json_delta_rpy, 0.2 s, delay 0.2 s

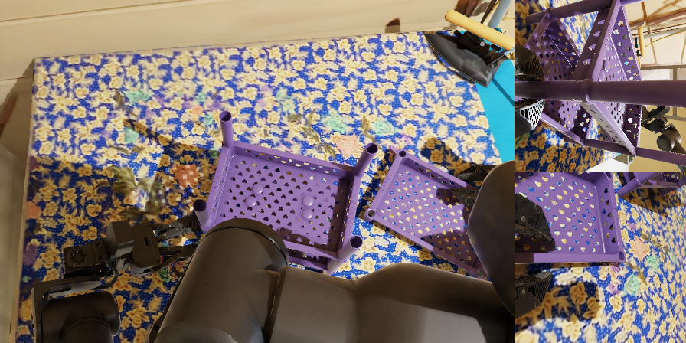R 422 -155 26, 8 75 -65, 94 -28 -20, 39. L 170 323 108, 52 -78 -34, -83 -56 0, 18. Camera -23 197 1030, 34 7 -94, 24 -97 1

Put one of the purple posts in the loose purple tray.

{"right": {"position": {"x": -0.6, "y": 9.3, "z": 17.1}, "rotation": {"roll": 1.2, "pitch": -1.2, "yaw": 0.8}, "grip": 0.42}, "left": {"grip": 0.00}}
